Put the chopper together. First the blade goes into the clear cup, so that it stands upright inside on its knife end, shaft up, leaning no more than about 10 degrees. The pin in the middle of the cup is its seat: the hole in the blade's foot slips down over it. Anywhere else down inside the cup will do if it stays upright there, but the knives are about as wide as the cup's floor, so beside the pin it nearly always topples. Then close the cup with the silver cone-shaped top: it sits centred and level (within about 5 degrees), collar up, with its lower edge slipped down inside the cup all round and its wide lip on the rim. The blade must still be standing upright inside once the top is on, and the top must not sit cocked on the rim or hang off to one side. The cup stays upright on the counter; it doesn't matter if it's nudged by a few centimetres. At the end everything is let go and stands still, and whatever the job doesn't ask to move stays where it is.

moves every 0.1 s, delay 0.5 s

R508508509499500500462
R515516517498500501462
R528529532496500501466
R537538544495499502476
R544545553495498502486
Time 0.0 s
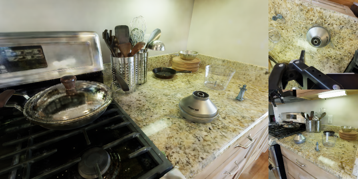C527 R568496321508596527430524433088e655440226

R547549556495498502500
R548550556495498502500
R547550555495498502500
R547549555495498501500
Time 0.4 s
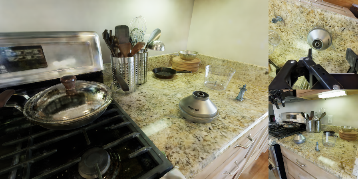C527 R573500324508597523429522433059e656440227

R546549555495498501500
R546549556494498501500
R546550557494498501500
R547550558494498501500
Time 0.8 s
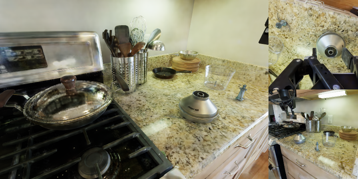C527 R586514340505598517428515432050e653437232

R547549560494498500500
R544545559495498500500
R541542557495498500500
R532535549496498501500
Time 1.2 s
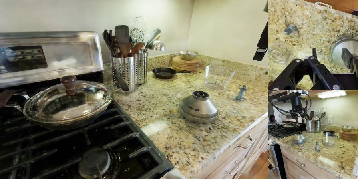C527 R599527353503599511428509431050e649433241

R524528541496498501500
R513516529
R505507520
R500501513
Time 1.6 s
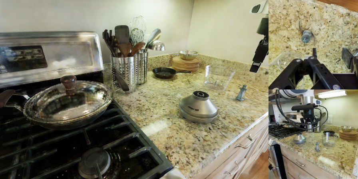C527 R615543368501600504429503430050e643429260

R499498508
R499497506
R499497505
R499497504
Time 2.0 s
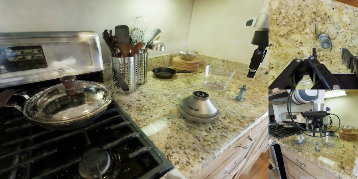C527 R622552378502600499429500429050e638429274

R501499503
R501500502
hold
hold
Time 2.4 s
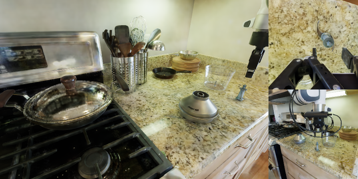C527 R622552379501600499430500429050e637429277

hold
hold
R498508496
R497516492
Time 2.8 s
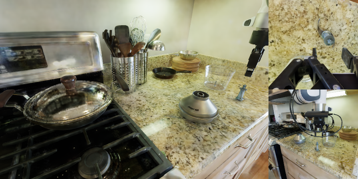C527 R622552380500600500430500429050e637429277

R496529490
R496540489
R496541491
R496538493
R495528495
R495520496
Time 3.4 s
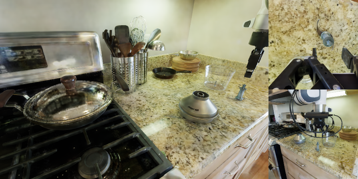C527 R622553380500600500430500429050e637429277

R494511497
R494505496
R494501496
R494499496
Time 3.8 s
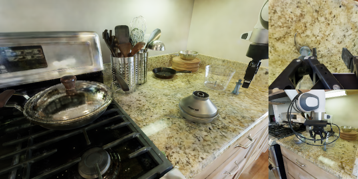C527 R623565379500600500429500429050e634430283

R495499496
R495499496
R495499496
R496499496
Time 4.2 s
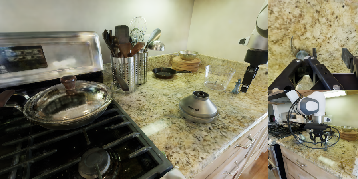C527 R623569379501600499429500429050e633431286

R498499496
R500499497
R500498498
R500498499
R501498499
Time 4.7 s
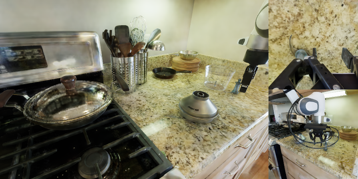C527 R622569379501600499430500429050e633431286

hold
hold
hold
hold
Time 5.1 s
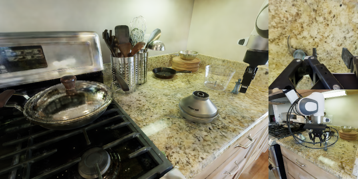C527 R621569378500600499430500428050e633431286

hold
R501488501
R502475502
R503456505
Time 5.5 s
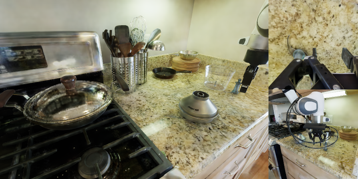C527 R621569378500600500430500428050e633431285

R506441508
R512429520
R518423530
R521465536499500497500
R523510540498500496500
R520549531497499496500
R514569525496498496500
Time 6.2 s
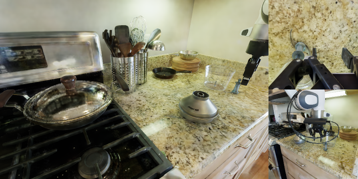C527 R620558379498600501430499429050e636430280

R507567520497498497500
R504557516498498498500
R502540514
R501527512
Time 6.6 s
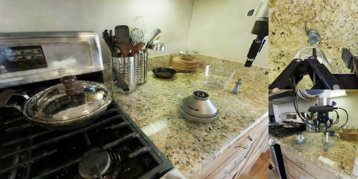C527 R625545388497600503429500430050e637429278

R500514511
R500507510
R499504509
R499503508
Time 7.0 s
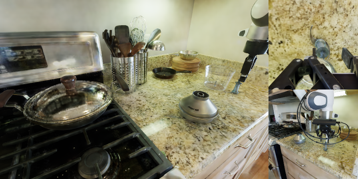C527 R627564390499600500429499430050e632433291

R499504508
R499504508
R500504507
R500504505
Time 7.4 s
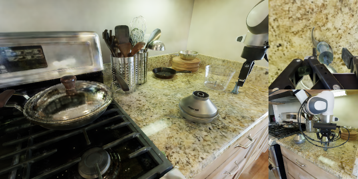C527 R628568391499600500429499430050e631434295

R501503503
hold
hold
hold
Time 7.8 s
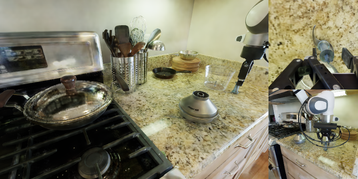C527 R627568392499600500429499429050e631434295

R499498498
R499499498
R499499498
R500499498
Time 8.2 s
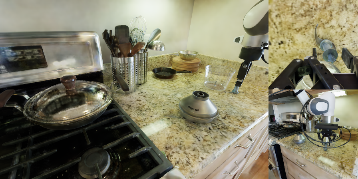C527 R627569393500600500430500429050e630435297

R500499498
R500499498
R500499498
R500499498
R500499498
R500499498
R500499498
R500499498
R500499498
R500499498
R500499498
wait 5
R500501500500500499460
